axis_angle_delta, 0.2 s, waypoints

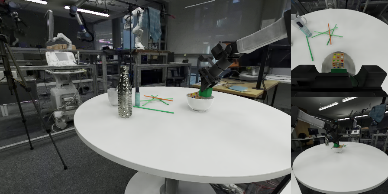R 525 -104 123, 69 6 -72, 8 -100 -1, 46. Camera 6 623 300, 81 -52 -26, -54 -84 2

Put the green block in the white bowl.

position: -0.2 0.0 -1.7; rotation: 0.02 -0.04 1.00 1.6; gripper: 0.2
